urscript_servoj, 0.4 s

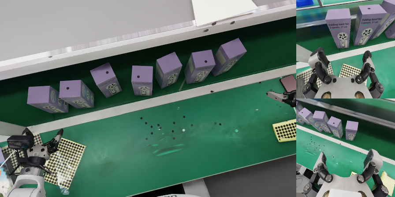R joints -112 -46 149 -121 -10 -29 74, 348 -448 309, 74 31 -59, 39 -92 0, 120. L joints 107 -87 -117 -112 76 -37 -21, 397 359 138, 92 -19 -35, -21 -98 -1, 108. Camera 234 3 921, 24 -6 -97, -22 -97 0
servoj([-1.9610, -0.8069, 2.6020, -2.1137, -0.1737, -0.5052, 1.2893]) # right
rq_move(0) # right
servoj([1.8675, -1.5270, -2.0487, -1.9586, 1.3197, -0.6443, -0.3582]) # left
rq_move(25) # left

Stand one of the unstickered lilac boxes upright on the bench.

servoj([1.7907, -1.4964, -1.9850, -1.6623, 1.4824, -0.5988, 0.0309]) # left
rq_move(38) # left
